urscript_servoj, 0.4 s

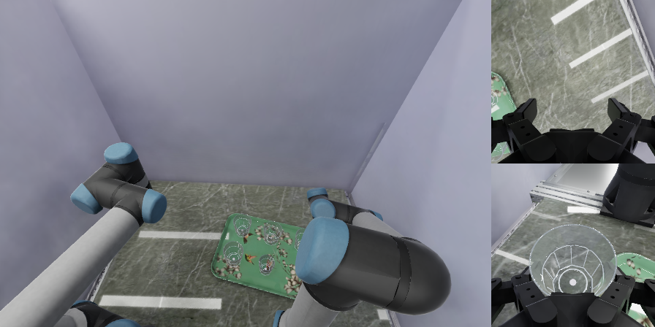R joints -196 -80 123 -91 -117 153, 285 -365 98, -70 -27 -66, -36 93 0, 76. L joints -196 -108 116 -98 -90 -168, 379 335 276, 0 0 -100, 48 88 0, 85. Camera -56 -27 980, 71 2 -71, 5 -100 1
servoj([-3.4266, -1.3965, 2.1380, -1.5842, -2.0397, 2.6685]) # right
rq_move(26) # right
servoj([-3.4230, -1.8873, 2.0245, -1.7068, -1.5745, -2.9247]) # left
rq_move(0) # left

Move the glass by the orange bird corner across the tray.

servoj([-3.0517, -1.4303, 2.1790, -1.5919, -2.0398, 2.6683]) # right
rq_move(74) # right
